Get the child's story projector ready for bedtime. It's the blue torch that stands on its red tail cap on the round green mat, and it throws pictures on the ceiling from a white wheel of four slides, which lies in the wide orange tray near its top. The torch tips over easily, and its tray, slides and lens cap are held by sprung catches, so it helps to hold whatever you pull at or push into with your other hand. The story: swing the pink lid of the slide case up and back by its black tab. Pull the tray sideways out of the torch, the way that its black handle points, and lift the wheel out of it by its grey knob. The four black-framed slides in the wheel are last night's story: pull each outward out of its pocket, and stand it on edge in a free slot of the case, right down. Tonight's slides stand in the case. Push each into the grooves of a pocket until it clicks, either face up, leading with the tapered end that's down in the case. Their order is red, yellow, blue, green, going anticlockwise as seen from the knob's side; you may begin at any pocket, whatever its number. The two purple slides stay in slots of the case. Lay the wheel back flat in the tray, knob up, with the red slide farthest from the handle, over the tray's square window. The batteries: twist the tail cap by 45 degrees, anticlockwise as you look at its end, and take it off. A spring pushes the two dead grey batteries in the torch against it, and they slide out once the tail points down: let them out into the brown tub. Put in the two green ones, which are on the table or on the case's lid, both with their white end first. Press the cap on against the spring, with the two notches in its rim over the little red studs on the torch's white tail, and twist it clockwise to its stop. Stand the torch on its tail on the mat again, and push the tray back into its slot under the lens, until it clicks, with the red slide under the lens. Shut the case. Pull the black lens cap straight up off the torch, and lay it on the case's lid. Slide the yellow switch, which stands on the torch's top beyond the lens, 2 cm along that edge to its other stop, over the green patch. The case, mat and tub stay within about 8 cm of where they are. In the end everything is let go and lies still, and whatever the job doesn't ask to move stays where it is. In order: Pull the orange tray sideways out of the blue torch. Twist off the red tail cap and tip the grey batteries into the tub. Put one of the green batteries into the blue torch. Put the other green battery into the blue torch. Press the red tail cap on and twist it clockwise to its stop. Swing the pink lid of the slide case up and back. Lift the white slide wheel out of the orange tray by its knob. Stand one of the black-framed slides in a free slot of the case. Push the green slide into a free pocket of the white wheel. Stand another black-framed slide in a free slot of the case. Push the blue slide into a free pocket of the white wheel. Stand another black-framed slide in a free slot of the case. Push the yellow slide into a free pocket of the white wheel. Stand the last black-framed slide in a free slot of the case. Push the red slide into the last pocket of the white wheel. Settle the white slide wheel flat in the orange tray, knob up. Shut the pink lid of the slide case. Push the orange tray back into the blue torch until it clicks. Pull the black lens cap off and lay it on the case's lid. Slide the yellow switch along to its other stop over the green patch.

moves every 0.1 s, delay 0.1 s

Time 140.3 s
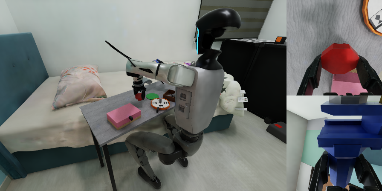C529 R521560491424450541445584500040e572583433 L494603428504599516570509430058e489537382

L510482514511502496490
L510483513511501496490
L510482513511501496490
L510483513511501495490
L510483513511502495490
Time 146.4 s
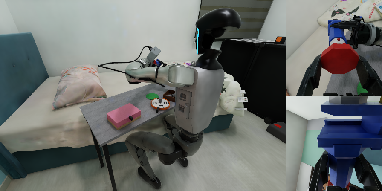C529 R521560491424450541445584500040e572583433 L517557467536524590575549457058e489544380

hold
L501500503
L502501506
L502502507
L502502507
L503501507
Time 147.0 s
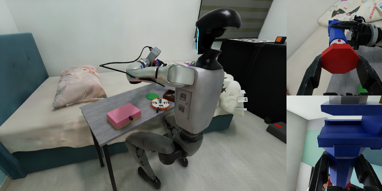C529 R521560491424450541445584500040e572583433 L517558469535524590575550457058e489544382

L504501506
L503501504
L502501504
L502501504
L502501504
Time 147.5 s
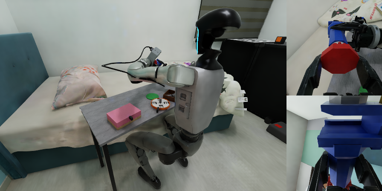C529 R521560491424450541445584500040e572583433 L518558471536524590575550457058e491545384

L502500504
L502500504
L502501504
L502501504
R499500498 L501501504
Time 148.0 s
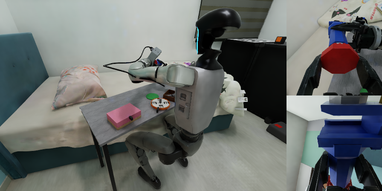C529 R521560492425450543445583500040e572583433 L519558472536524590575550457058e491545385

R498500497 L502501503
R498500497 L502501503
R498500497 L502501503
R498500497 L502501504
R498500497 L501501503
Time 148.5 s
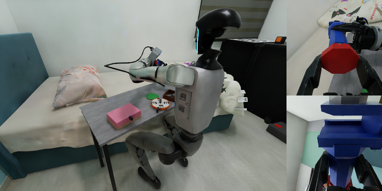C529 R521560492425450543445583500040e572583433 L519558473536524590575550457058e492545386

R498500497 L501501503
R498500497 L501501503
R498500497 L502501503
R498500497 L502501503
R498500497 L502501504
